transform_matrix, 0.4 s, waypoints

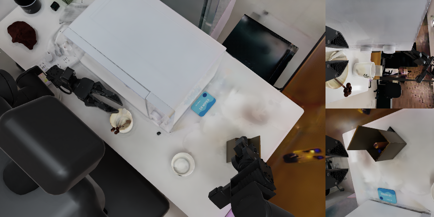R 438 -260 229, 53 23 -82, -6 97 23, 23. L 241 130 111, 33 -94 -10, -94 -33 -1, 24. Camera 165 -182 1124, 18 19 -97, 72 -69 0
right matrix: -0.848 -0.065 0.526 0.438 0.068 0.971 0.228 -0.260 -0.525 0.229 -0.819 0.229; gripper: 0.023
left matrix: 0.027 -0.942 0.333 0.241 -0.096 -0.334 -0.938 0.130 0.995 -0.006 -0.099 0.111; gripper: 0.024

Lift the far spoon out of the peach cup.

right matrix: -0.847 -0.066 0.527 0.438 0.067 0.971 0.228 -0.260 -0.527 0.228 -0.819 0.229
left matrix: 0.030 -0.941 0.336 0.252 -0.096 -0.337 -0.937 0.106 0.995 -0.004 -0.100 0.105; gripper: 0.023
